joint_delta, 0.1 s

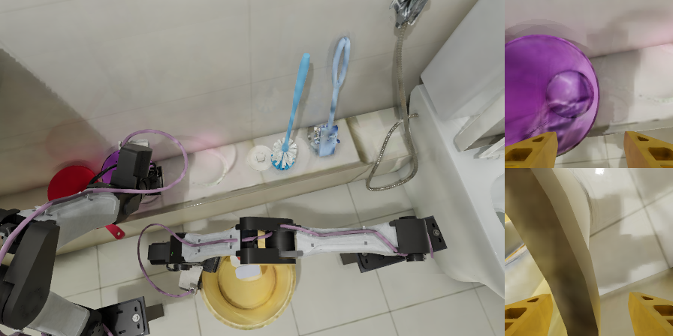R joints 76 186 146 -56 -2 -73, 108 122 -11, -7 -9 -99, 50 86 -11, 52. L joints -31 105 42 1 -15 -17, 330 199 226, 52 -2 -86, -16 -98 -7, 45. Camera 4 2 1078, 30 -8 -95, -26 -97 0

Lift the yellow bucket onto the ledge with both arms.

R489501505488507496509 L500500500500500500499
